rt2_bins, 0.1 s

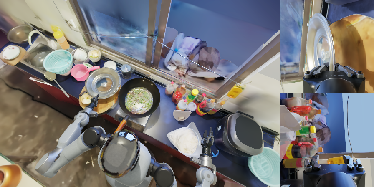R 390 -406 357, 98 16 -9, 10 -5 99, 68. L 312 510 151, 88 21 -42, -39 -18 -90, 14. Camera 4 -78 1365, 37 19 -91, 46 -89 0

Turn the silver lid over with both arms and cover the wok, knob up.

0 134 148 132 131 128 138 84 133 124 146 123 117 120 255
